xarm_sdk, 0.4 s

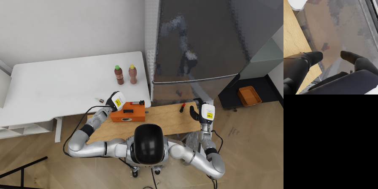R 282 -312 222, 77 39 -51, 63 -34 70, 37, tips -19 98 189, -19 148 198, -18 101 111, -37 101 107, -57 105 101. L 322 189 202, 42 19 -89, 60 -80 11, 25, tips 10 101 190, 12 142 194, 12 102 112, 31 108 109, 50 113 101. Camera -112 24 1120, 46 -1 -89, -3 -100 -1
right.set_servo_cartesian([282.1, -312.3, 221.5, 126.3, -30.4, 96.3])
right.set_gripper_position(305)
right.move_thumb(-18.9, 97.8, 189.0)
right.move_index(-19.5, 147.8, 197.7)
right.move_middle(-18.4, 100.5, 111.2)
right.move_ring(-37.5, 101.3, 107.1)
right.move_little(-56.8, 105.5, 101.4)
left.set_servo_cartesian([321.7, 189.4, 202.1, 172.9, -26.5, 40.0])
left.set_gripper_position(208)
left.move_thumb(9.6, 100.7, 189.5)
left.move_index(11.6, 141.6, 194.3)
left.move_middle(12.3, 102.0, 112.2)
left.move_ring(31.4, 108.0, 109.3)
left.move_little(49.6, 113.1, 101.0)

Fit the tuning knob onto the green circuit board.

right.set_servo_cartesian([282.1, -312.3, 221.7, 126.3, -30.4, 96.3])
right.set_gripper_position(360)
right.move_thumb(-18.9, 98.2, 188.9)
right.move_index(-19.4, 147.0, 197.4)
right.move_middle(-18.4, 100.6, 111.1)
right.move_ring(-37.6, 101.2, 107.3)
left.set_servo_cartesian([321.8, 189.0, 196.0, 173.0, -26.5, 39.4])
left.set_gripper_position(0)
left.move_thumb(9.6, 100.4, 189.7)
left.move_index(11.6, 141.4, 194.3)
left.move_middle(12.3, 102.0, 112.1)
left.move_ring(31.4, 108.0, 109.2)
